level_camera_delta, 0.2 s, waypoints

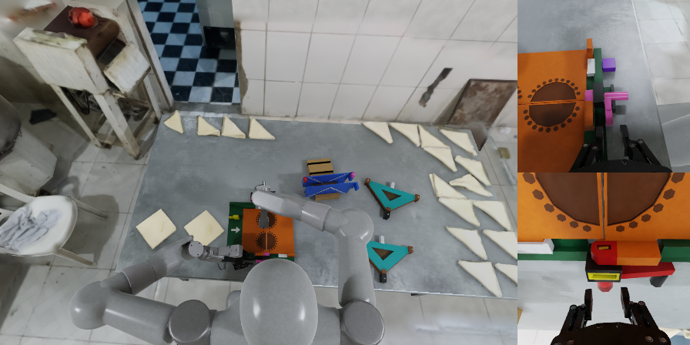R 36 1181 544, 8 88 47, -100 7 2, 35. L -38 1182 235, 83 56 -2, -2 -1 -100, 21. Camera 1227, 0 87 49, 100 0 0

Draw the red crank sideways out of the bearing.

R502519503499500500499 L511505501501500501499
